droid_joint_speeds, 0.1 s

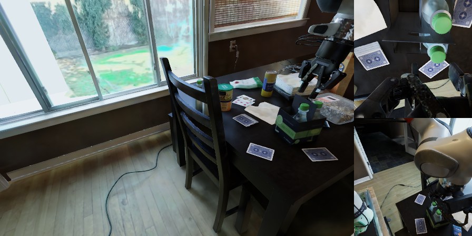R joints -18 -3 -17 -138 19 130 -120, 406 -231 204, 9 24 -97, -95 31 -2, 47. Camera 109 399 485, 77 -34 -54, -44 -89 -7

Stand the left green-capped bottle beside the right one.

[0.01, -0.01, -0.02, -0.01, 0.00, 0.00, 0.00, 0.47]
